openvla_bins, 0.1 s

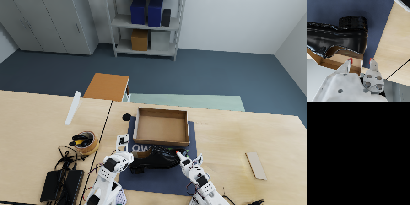R 116 259 689, -38 -16 91, 22 94 26, 39. L -109 228 631, 21 19 96, -98 12 19, 35. Camera 766, 3 -63 -78

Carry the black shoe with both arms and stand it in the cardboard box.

128 128 130 135 127 127 0 128 129 128 127 128 125 77
